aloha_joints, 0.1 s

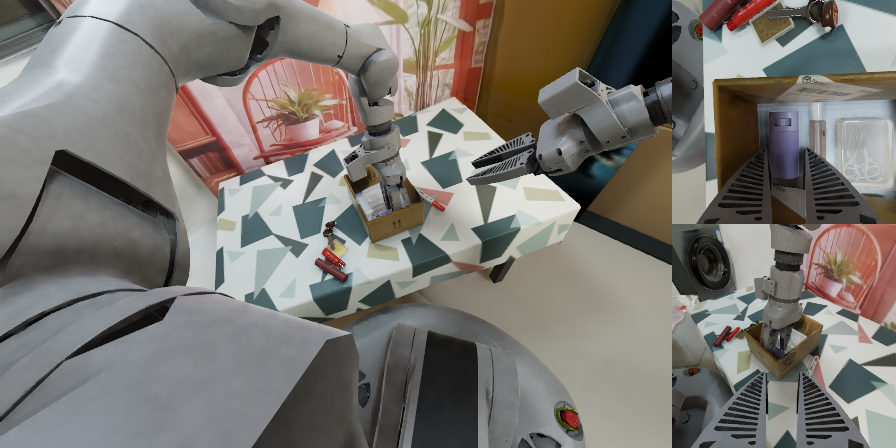R joints -7 -57 -45 -113 38 -41 52, 494 -4 212, 11 76 -65, 99 -14 0, 40. L joints -52 24 136 -72 94 -51 35, 499 180 44, -14 -11 -98, 79 58 -17, 45. Base. Head 25 54. Camera 29 48 643, 51 36 -78, 32 -92 -22
[-0.902, 0.416, 2.380, -1.255, 1.632, -0.893, 0.610, 0.37, -0.123, -0.999, -0.784, -1.977, 0.661, -0.710, 0.913, 0.33, 0.000, 0.000, 0.000, 0.436, 0.942]

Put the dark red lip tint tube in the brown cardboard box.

[-0.928, 0.424, 2.380, -1.273, 1.630, -0.902, 0.613, 0.37, -0.123, -0.999, -0.784, -1.977, 0.661, -0.710, 0.913, 0.35, 0.000, 0.000, 0.000, 0.436, 0.942]
